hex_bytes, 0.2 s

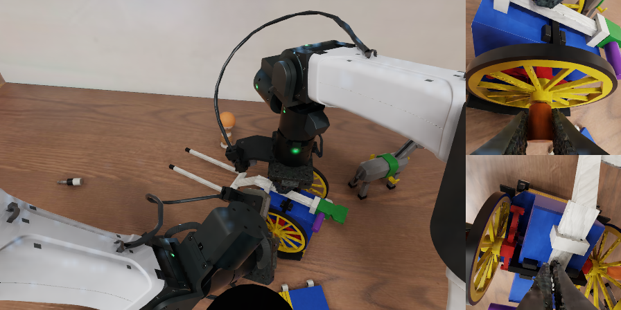R 105 437 350, 1 100 2, 14 -2 99, 0. L 74 484 265, 59 58 56, 81 -40 -43, 18. Camera 567, 2 71 70, 100 -3 0

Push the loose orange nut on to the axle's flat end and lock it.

8068008007FC7FA800FFF7F7814806A2780AAC8DE7
